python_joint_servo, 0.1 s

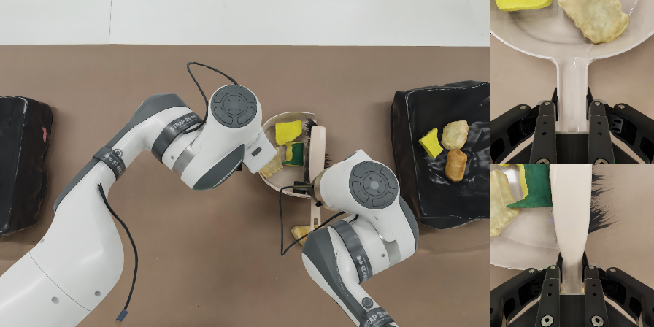R joints 27 9 -4 -121 0 132 31, 522 -176 71, 2 -1 -100, -11 -99 1, 24. L joints -12 46 -36 -72 25 112 51, 632 14 64, -1 -3 -100, -100 9 1, 30. Camera 496 25 856, 12 -4 -99, -1 -100 3
right.servo_j([0.464, 0.162, -0.066, -2.117, -0.003, 2.304, 0.542])
right.gripper.move(0.024)
left.servo_j([-0.202, 0.798, -0.622, -1.258, 0.435, 1.949, 0.896])
left.gripper.move(0.030)

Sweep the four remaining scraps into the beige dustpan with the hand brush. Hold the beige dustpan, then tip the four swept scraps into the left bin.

right.servo_j([0.434, 0.060, -0.079, -2.168, 0.014, 2.230, 0.489])
right.gripper.move(0.000)
left.servo_j([-0.106, 0.741, -0.685, -1.348, 0.387, 1.997, 0.945])
left.gripper.move(0.000)
